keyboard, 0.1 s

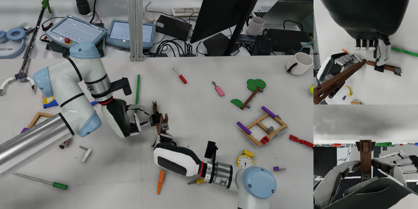R 54 756 322, -19 27 94, -98 -1 -19, 22, tips 25 110 202, 29 145 204, 11 102 144, -14 105 142, -31 108 141. L -4 744 393, 89 39 23, -17 76 -63, 29, tips -29 99 211, -32 142 212, -15 98 148, 10 103 143, 26 109 141. Camera 804, 4 85 52, 100 -4 0

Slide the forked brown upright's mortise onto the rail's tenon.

R> a1 w4 x22 L> z7
